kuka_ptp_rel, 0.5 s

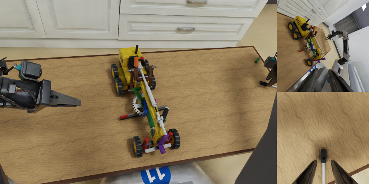R joints -28 144 -116 43 9 -91, 404 -551 318, 0 -1 -100, 90 -43 0, 32. L joints 13 93 -53 52 -65 48, 236 224 562, 0 -88 -47, -37 -43 82, 25. Camera -39 181 992, 54 -20 -81, -19 -97 12

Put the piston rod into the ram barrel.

R: PTP_REL {A1 0.12, A2 1.21, A3 -0.85, A4 -0.41, A5 -0.04, A6 0.45}
R: GRIP(0.0)
L: GRIP(25.7)
